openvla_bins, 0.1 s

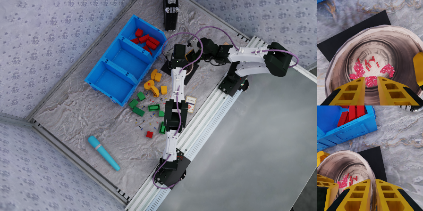R 161 -279 1304, -66 -12 75, 62 -65 44, 6. L 107 -214 1295, 8 -14 99, 84 -52 -14, 17. Camera 1290, 1 -20 -98

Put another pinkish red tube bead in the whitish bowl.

128 127 128 128 128 129 5 122 147 124 129 117 105 58
